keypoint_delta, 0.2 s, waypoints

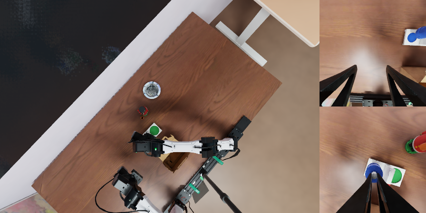R -110 1227 -38, -37 92 15, 43 2 90, 12. L -170 1162 -236, -19 97 16, 67 1 74, 61. Camera 1345, -1 99 13, 100 1 0

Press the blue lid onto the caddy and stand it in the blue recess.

R499526495517504514507502493 L500501500499499497505500503
